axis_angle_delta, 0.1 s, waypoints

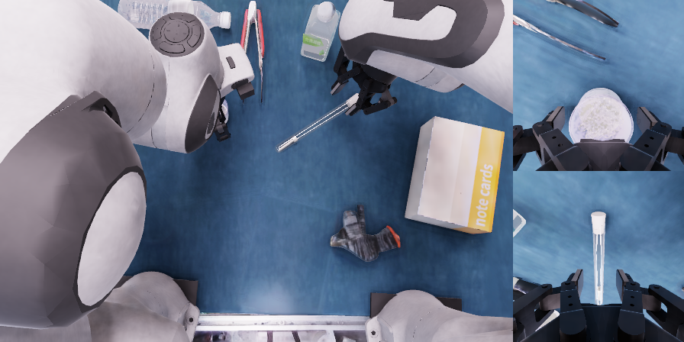R 414 -89 88, -22 29 -93, -80 -59 1, 40. L 391 163 20, 2 -4 -100, -89 -46 0, 85. Camera 120 59 846, 19 1 -98, 7 -100 0

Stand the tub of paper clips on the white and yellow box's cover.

right position: 0.1 0.0 0.0; rotation: 0.14 -0.63 0.77 0.8
left position: 0.0 0.0 0.0; rotation: 0.83 0.53 -0.17 0.5; gripper: 8.4
